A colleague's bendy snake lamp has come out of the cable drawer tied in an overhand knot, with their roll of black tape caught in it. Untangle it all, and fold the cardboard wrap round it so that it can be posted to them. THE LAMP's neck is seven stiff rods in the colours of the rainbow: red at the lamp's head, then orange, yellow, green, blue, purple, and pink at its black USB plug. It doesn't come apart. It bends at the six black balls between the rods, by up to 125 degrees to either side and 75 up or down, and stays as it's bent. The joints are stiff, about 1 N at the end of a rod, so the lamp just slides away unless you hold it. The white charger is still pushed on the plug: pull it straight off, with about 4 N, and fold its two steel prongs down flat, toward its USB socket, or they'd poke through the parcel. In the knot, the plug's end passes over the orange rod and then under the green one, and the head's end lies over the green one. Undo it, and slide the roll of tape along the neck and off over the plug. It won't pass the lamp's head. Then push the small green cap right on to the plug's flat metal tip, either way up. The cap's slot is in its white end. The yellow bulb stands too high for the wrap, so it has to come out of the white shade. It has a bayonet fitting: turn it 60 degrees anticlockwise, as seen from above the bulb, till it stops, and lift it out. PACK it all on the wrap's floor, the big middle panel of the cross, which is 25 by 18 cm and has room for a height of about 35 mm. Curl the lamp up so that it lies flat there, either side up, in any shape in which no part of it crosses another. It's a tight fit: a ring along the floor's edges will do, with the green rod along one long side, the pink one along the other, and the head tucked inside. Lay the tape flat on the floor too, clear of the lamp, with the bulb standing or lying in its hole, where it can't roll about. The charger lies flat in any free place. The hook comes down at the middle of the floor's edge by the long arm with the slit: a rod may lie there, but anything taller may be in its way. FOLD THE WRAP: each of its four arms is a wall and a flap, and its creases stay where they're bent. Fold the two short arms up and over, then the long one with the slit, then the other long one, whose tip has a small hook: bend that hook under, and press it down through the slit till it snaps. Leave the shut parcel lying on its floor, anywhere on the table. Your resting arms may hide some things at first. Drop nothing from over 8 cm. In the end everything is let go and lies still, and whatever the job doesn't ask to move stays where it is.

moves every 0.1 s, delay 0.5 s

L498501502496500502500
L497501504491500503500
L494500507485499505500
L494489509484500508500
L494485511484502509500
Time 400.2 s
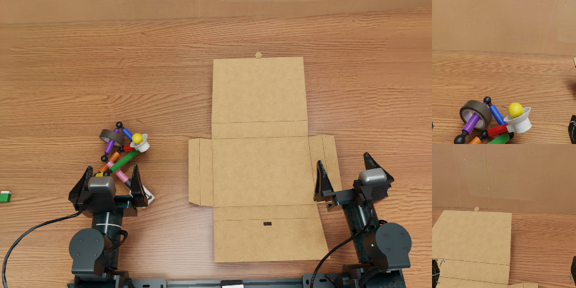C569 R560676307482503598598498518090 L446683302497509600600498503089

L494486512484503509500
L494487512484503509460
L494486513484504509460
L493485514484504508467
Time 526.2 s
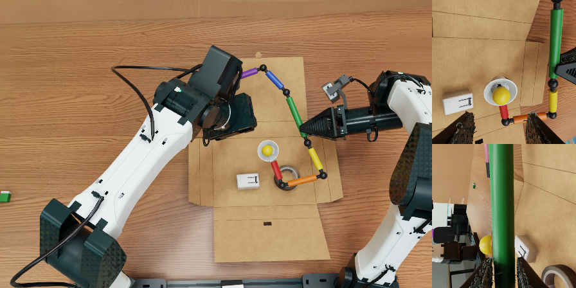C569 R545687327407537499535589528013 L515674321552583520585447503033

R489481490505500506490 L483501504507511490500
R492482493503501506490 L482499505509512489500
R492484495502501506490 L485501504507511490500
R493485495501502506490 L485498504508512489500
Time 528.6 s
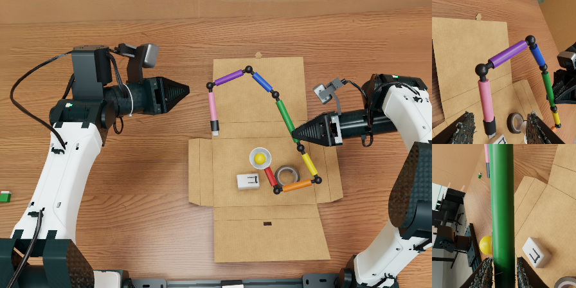C569 R540681321407536496530582548013 L482665335578546543562432461033

R500483502502503503490 L514522498492505497500
R500483501502503503490 L514522498491505497500
R500483501501503503490 L514522498491505497500
R500483501501503503490 L514522498492505497500
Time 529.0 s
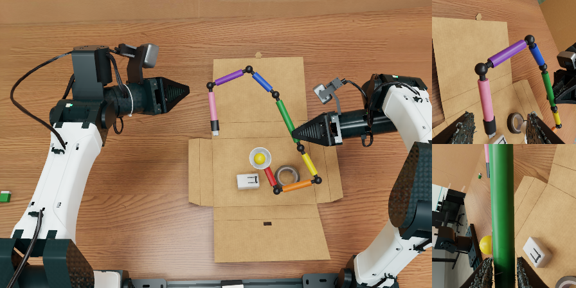C569 R540681321407536496530583547013 L482665335578546543562432461033

R500483501501503503490 L514522498492505497500
R500484501501503503490 L514522498492505497500
R500484501501503503490 L514522498491505497500
R500484501501503503490 L514522498491505497500
R500485501501503503490 L511519498493504497500
R499485501501503503490 L510516498494504497500
R499485501501503503490 L510516498494504497500
R499485500501503503490 L509515498494503498500
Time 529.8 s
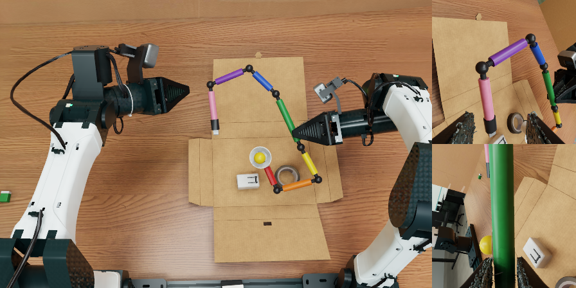C569 R540680321407536497531583547013 L483665335578546542562432461033

R499486501501503503490 L509515499494503498500
R499487501501503503490 L509515499494503498500
R499487501501503504490 L509515499494503498500
R499487500501503504490 L509515499494503498500
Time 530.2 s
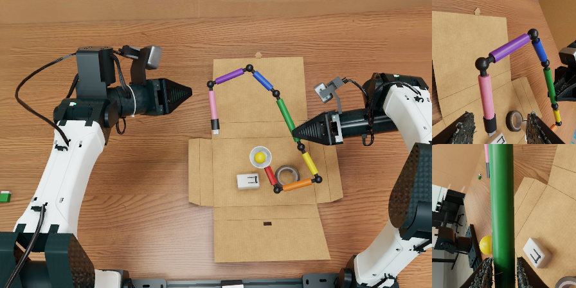C569 R540680321407536497531583547013 L483667335579546540561431461033

R499487500501503504490 L509515499494503498500
R499487500501503504490 L507513499495503498500
R499487500501503504490 L504507499497502499500
R499487500501503504490 L502503499
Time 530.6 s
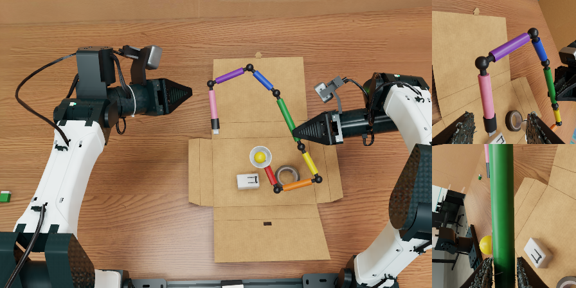C569 R540680321407536497531583547013 L484667335579546540560430461033

R499487500501502504490 L502501499
R498484496498504507490 L502501499
R497483493495505509490 L502501499
R498486493495505508490 L501502499
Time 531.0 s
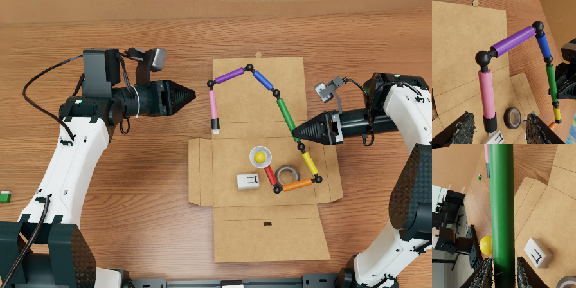C569 R540680321407536497531583547013 L485670335580547537559428463033

R498492495497503505490
R499497497497502504490
R499499497497501503490
R499502498498500501490
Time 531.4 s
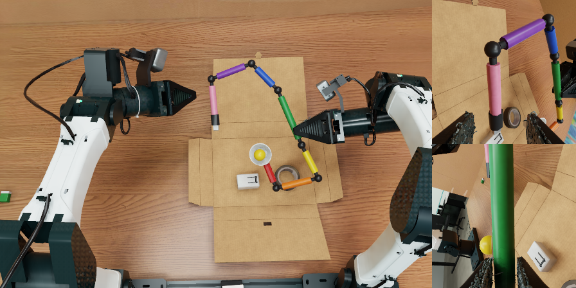C569 R540676321406534499530583547013 L485670335581547536558428463033

R500506500499499499490
R500508502500498497490
R501511503501498496490
R501511503501498496490
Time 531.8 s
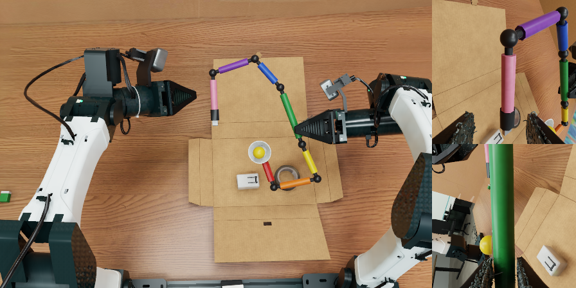C569 R539673320405530502528584546013 L486670335581547536558428463033

R500509502500498497490
R499507501499498498490
R499506502
R499506502
R499506502
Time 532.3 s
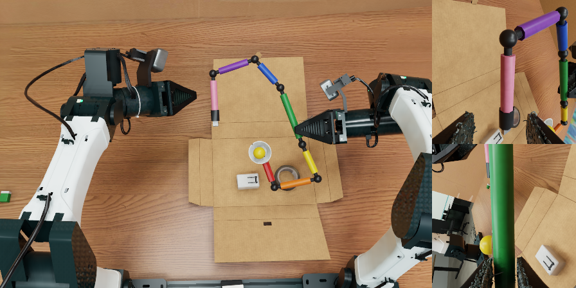C569 R540674320405531501528584547013 L486670335581547536558427463033

R499507502
R499507502
R499507502
R499507502
